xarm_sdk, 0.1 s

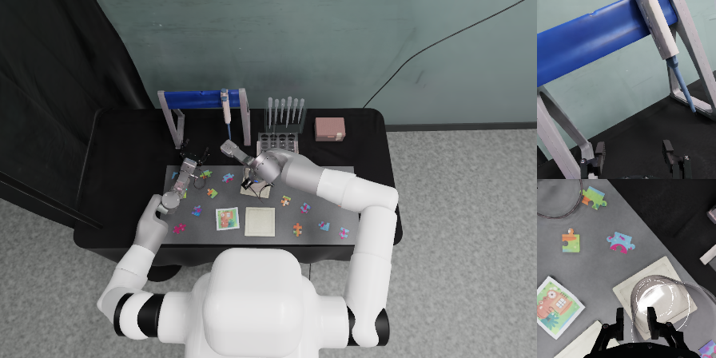R 449 53 104, 21 26 -94, 79 -61 1, 28. L 576 257 103, 97 -22 -8, -24 -91 -34, 70. Camera 19 -30 1186, 38 1 -93, 4 -100 1
right.set_servo_cartesian([449.0, 52.5, 103.7, 179.5, -19.9, 52.3])
right.set_gripper_position(335)
left.set_servo_cartesian([576.5, 256.5, 103.4, -103.3, -69.3, -90.5])
left.set_gripper_position(850)

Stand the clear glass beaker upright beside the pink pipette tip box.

right.set_servo_cartesian([446.8, 52.6, 97.2, 180.1, -19.8, 52.1])
right.set_gripper_position(0)
